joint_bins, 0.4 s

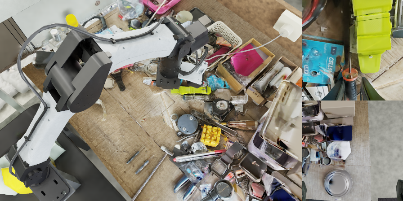R joints -12 77 97 -84 -6 -10, 271 -316 313, 46 1 -89, -1 -100 -2, 98. L joints -8 134 107 -63 0 44, 442 212 16, -1 1 -100, -79 -62 0, 19. Camera 151 -11 759, 27 27 -92, 70 -71 0

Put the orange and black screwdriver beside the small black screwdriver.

128 128 128 128 128 128 255 128 128 128 128 128 128 31
